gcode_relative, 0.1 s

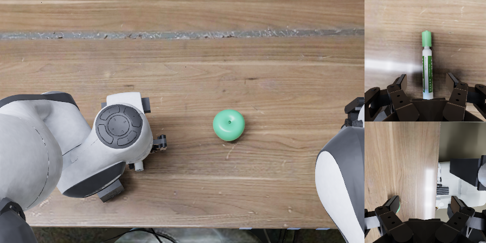R 325 -259 306, -1 1 -100, -100 3 1, 85. L 439 99 31, 18 1 -98, 9 -100 0, 64. Camera 148 8 1008, 34 -1 -94, -4 -100 0

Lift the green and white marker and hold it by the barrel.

T2 G91 G1 X-0.2 Y0.0 Z-0.4 A0.0 B0.0 C0.0 S63.9
